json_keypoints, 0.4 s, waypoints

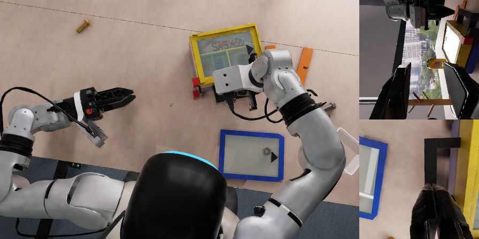R 306 -59 84, -14 20 -97, 89 46 -3, 0. L 204 163 171, 53 -85 -1, -2 0 -100, 34. Camera 56 7 920, 17 6 -98, 30 -95 0
{"right": {"points": [322.0, -82.9, 200.3, 296.9, -63.2, 84.2, 314.6, -54.0, 83.6]}, "left": {"points": [140.2, 264.7, 172.3, 203.5, 163.1, 144.1, 204.7, 163.1, 197.7]}}

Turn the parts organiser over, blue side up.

{"right": {"points": [323.0, -84.2, 203.5, 299.1, -66.3, 86.8, 316.6, -56.7, 86.4]}, "left": {"points": [140.2, 264.9, 172.1, 203.4, 163.3, 143.6, 204.6, 163.2, 197.6]}}
